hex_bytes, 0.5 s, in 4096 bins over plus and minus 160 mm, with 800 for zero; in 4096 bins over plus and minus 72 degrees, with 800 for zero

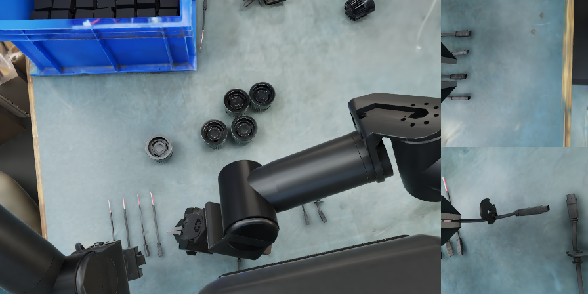R -81 895 40, -41 91 3, -16 -4 -99, 3. L -189 891 -17, -2 99 10, -98 0 -22, 19. Camera 955, 0 97 24, 100 0 0

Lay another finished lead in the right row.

84D7BC7E381080D83EFFF800800800800800800D03
